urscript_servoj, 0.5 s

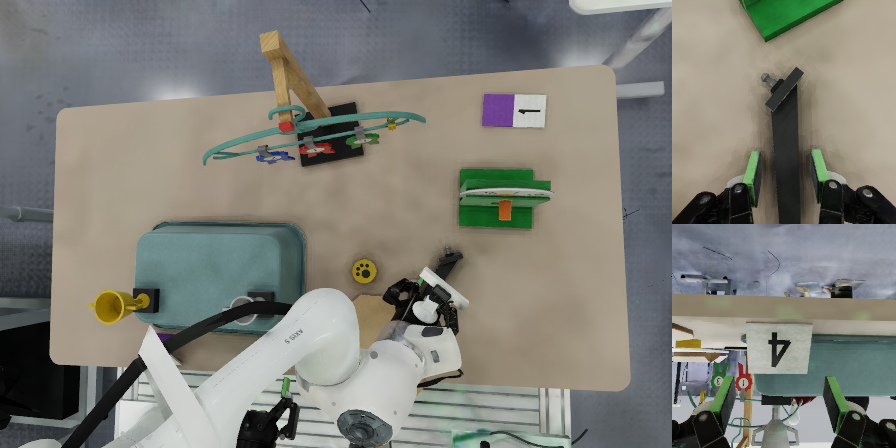R joints 40 12 49 -134 -78 108 -39, 216 77 58, 85 1 -52, -1 100 0, 80. L joints -61 30 2 -104 44 158 -64, 393 -236 16, 47 -27 -84, -50 -86 0, 46. Camera 467 -210 860, 5 19 -98, 1 -98 -19
servoj([0.7017, 0.2041, 0.8481, -2.3461, -1.3660, 1.8785, -0.6841]) # right
rq_move(21) # right
servoj([-1.0660, 0.5202, 0.0388, -1.8147, 0.7604, 2.7663, -1.1234]) # left
rq_move(121) # left

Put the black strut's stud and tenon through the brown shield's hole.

servoj([0.7002, 0.1453, 0.8659, -2.3536, -1.3139, 1.8898, -0.7202]) # right
rq_move(22) # right
servoj([-1.0668, 0.5207, 0.0398, -1.8147, 0.7620, 2.7667, -1.1264]) # left
rq_move(120) # left
